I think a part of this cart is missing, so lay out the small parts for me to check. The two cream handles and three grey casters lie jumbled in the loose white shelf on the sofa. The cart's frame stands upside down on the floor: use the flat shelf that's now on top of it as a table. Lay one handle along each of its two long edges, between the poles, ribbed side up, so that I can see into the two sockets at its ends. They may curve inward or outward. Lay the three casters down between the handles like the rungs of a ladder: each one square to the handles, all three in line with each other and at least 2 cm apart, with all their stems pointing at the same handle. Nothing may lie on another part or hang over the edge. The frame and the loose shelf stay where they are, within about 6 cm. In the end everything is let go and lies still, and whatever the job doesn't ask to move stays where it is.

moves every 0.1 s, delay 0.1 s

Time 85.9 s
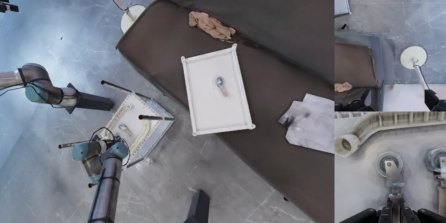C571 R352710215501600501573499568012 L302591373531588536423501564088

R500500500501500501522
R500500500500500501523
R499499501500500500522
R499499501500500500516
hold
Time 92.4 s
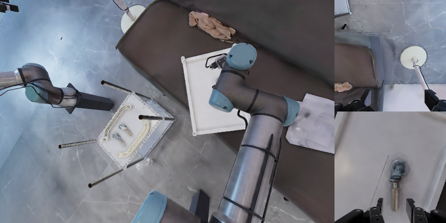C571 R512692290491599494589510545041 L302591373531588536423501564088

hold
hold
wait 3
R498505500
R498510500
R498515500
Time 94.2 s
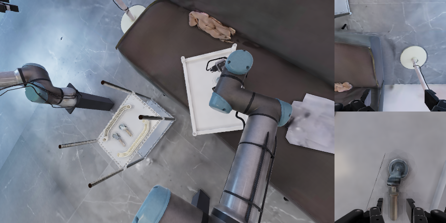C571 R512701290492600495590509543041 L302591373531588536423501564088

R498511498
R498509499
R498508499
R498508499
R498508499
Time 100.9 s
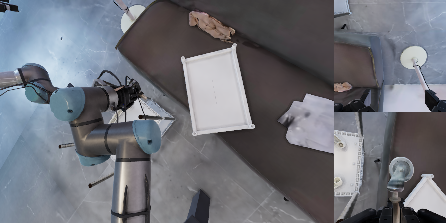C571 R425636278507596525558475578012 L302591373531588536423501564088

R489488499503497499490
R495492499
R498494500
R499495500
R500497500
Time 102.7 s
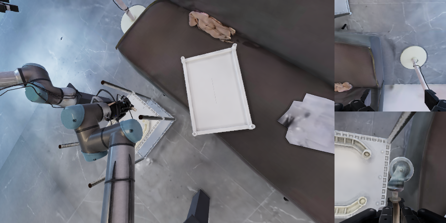C571 R396669267508598519557480580012 L302591373531588536423501564088

R443599440492502497490
R448595438493502496490
R458579447494502497490
R472555461496501498490
R485532477
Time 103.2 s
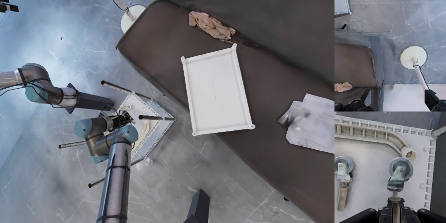C571 R379696251511599511558484580012 L302591373531588536423501564088

R493517488
R496509494
R498505497
R499503498
hold
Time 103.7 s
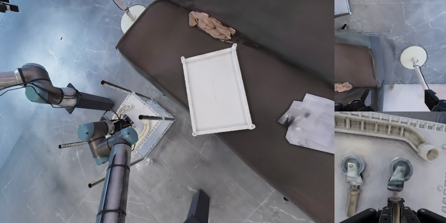C571 R376701247512599510558485580012 L302591373531588536423501564088

hold
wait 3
R500502501501500500490
R500504502502500500490
R500507502504500501490
R501509502504500501490
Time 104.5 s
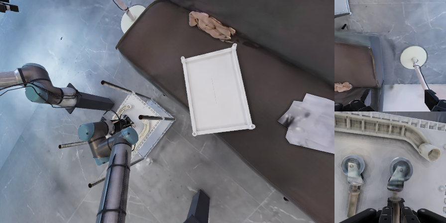C571 R376702246512599510558485580012 L302591373531588536423501564088

R500508501504500501490
R500507501503500500490
R500507500
R500506500
R500506500502500500490
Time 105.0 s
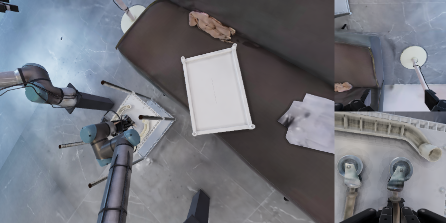C571 R376704247511598514558482579011 L302591373531588536423501564088

R500506500
R500506500
R500506500
R500505500
R500504500
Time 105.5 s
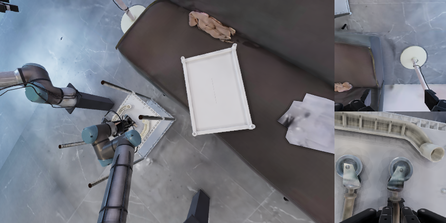C571 R376706247511598515558481579011 L302591373531588536423501564088

R500504500
R500504500
R500504500
R500504500
R500504500
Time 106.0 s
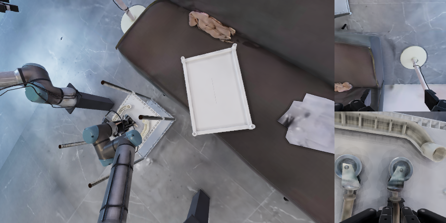C571 R376707247511598515558481579011 L302591373531588536423501564088

R500504500
R500504500
R500503500
R500502500
hold
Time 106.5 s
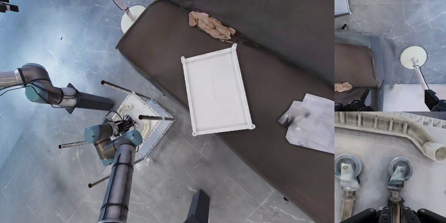C571 R376709247511598515558481579011 L302591373531588536423501564088

hold
hold
hold
R500500500501500500523
R500500500501500500523
R500500500501500500523
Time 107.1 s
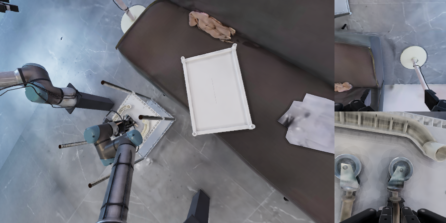C571 R376709247511598516558481579011 L302591373531588536423501564088

R500500500500500500523
R500499500500500500516
hold
hold
hold
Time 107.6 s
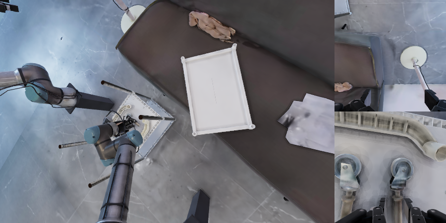C571 R376709247511598516558480579034 L302591373531588536423501564088

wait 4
R500495500
R500490499
R500479497
R500469495
R511460485
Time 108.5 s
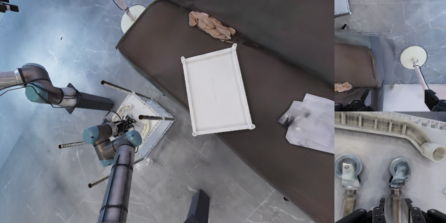C571 R376706247511598516558480579034 L302591373531588536423501564088

R521454476
R535449464
R546446457
R553444451
R543458460
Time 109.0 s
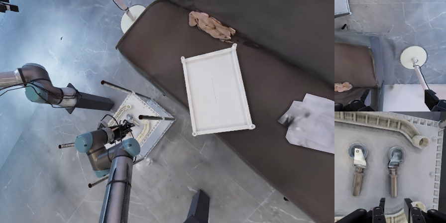C571 R383692239511598516558480579034 L302591373531588536423501564088

R545458459
R547458457499500500500
R553453452
R558450448
R545461459
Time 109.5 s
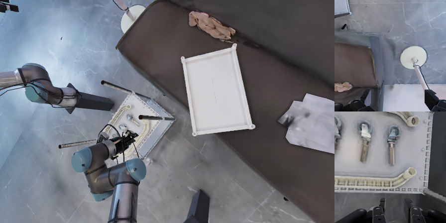C571 R398677226511598516558481579034 L302591373531588536423501564088

R547461458498500500500
R548460456
R554455452
R558451448
R545462459
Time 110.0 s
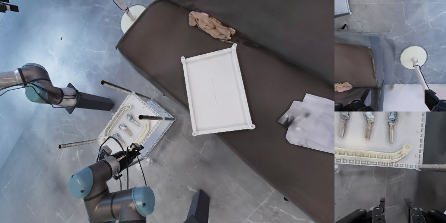C571 R413663213511598515558482579034 L302591373531588536423501564088

R547462457
R548461456499500499500
R554456452
R554456452
R552458453
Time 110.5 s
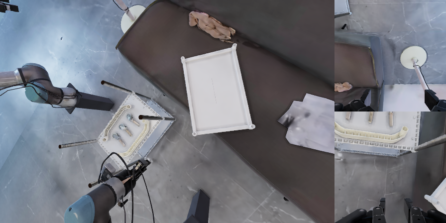C571 R428650200511598514558482579034 L302591373531588536423501564088

R544464459499501500500
R537470465
R526480476
R516488484
R509495491
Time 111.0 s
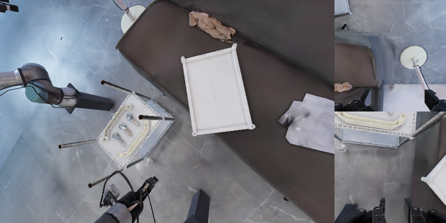C571 R440639188511598514559482579034 L302591373531588536423501564088

R504499495
R502501498
R501501499
hold
hold
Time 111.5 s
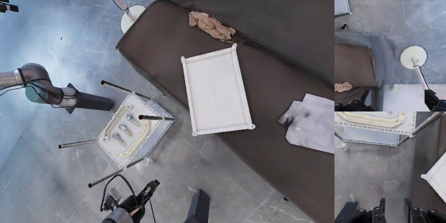C571 R442638187511598514559482579034 L302591373531588536423501564088

hold
hold
hold
hold
hold
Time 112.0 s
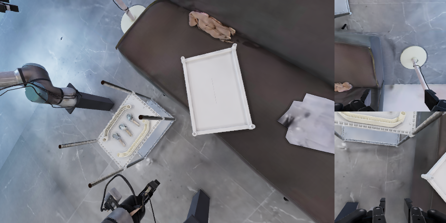C571 R442638186511598513559482579034 L302591373531588536423501564088

hold
hold
hold
hold
hold
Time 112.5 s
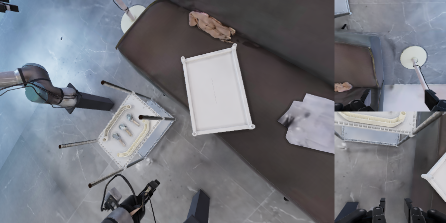C571 R442638186511598513559483579034 L302591373531588536423501564088

done
